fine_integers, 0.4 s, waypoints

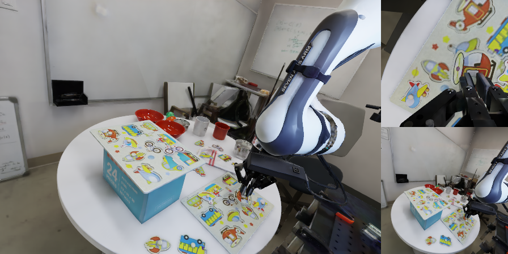R 368 -2 107, 0 0 -100, 83 56 0, 11. Camera 254 499 485, 56 -72 -42, -69 -68 24
36785,-236,10679,-14751,-27734,72,1136

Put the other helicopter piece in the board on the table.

33563,5990,7347,-19863,-24277,88,49
